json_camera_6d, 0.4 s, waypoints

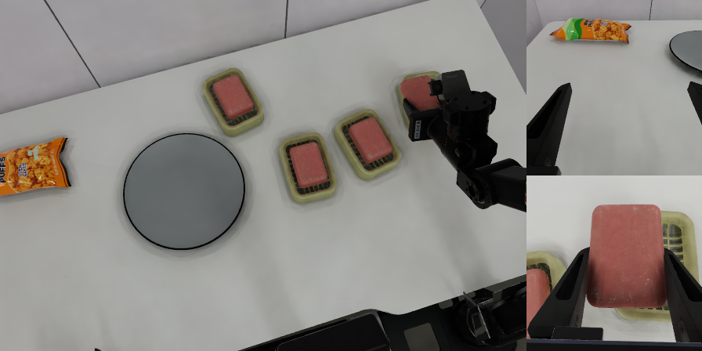R 291 -136 911, -18 -62 77, 98 -20 6, 55. L -290 283 737, -30 -89 33, 95 -29 7, 96. Camera 905, 0 -32 -95
{"right": {"position": [0.291, -0.136, 0.911], "rotation": [-0.116, -0.761, -0.638, 0.977, -0.202, 0.065], "gripper": 0.055}, "left": {"position": [-0.290, 0.283, 0.737], "rotation": [-0.034, -0.337, -0.941, 0.953, -0.293, 0.071], "gripper": 0.096}}

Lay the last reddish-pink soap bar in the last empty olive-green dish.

{"right": {"position": [0.303, -0.140, 0.915], "rotation": [-0.093, -0.765, -0.637, 0.986, -0.161, 0.051], "gripper": 0.038}, "left": {"position": [-0.290, 0.283, 0.737], "rotation": [-0.034, -0.337, -0.941, 0.953, -0.293, 0.071], "gripper": 0.096}}
